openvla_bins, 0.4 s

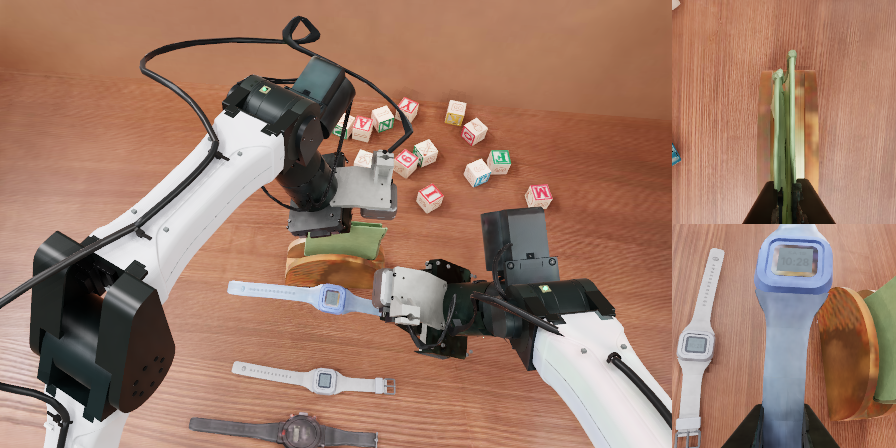R 67 104 698, -69 11 71, 12 -96 27, 16. L 7 0 756, 35 45 82, -5 88 -47, 5. Camera 805, 2 -50 -87

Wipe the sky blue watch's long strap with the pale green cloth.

128 128 128 128 128 128 0 127 139 147 123 128 128 0
